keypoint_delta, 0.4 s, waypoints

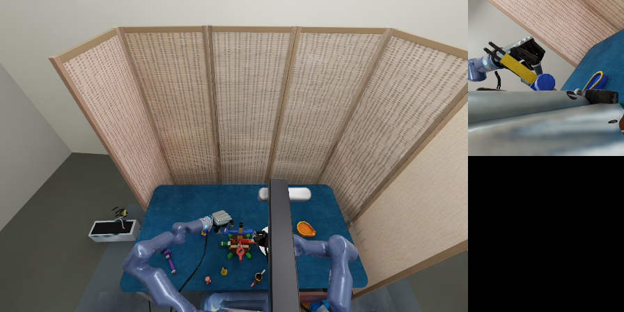R 96 1112 472, -94 -11 33, 11 80 58, 1, tips -28 95 121, -28 118 126, -28 83 92, -42 84 79, -72 97 93. L -51 1083 481, 19 89 -42, 78 12 61, 37, tips 18 79 125, 15 137 128, 15 85 84, 29 85 71, 58 99 87. Camera 1302, 0 72 70, 100 0 0

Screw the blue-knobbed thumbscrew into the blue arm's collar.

R497499499500503502499496496t500499501i500501500 L500499500472496477530505522t500498501l500500500
